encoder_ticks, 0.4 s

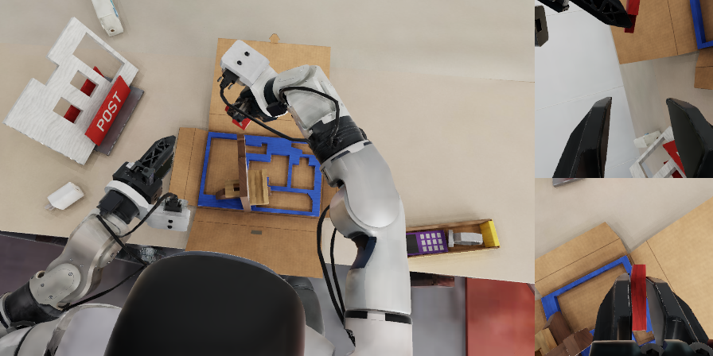R joints -95 -14 63 56 52 44 48, 363 89 108, 5 65 -76, 93 -31 -20, 11. L joints 22 64 2 -58 48 23 -26, 261 166 142, 91 -26 -32, -27 23 -94, 39. Camera 83 -21 684, 29 6 -96, 19 -98 0
965,1889,2760,2687,2642,2554,2599,11,2295,2772,2066,1387,2594,2311,1757,39

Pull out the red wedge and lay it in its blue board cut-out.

995,1818,2857,2713,2536,2374,2761,0,2284,2754,2143,1416,2367,2228,1692,47
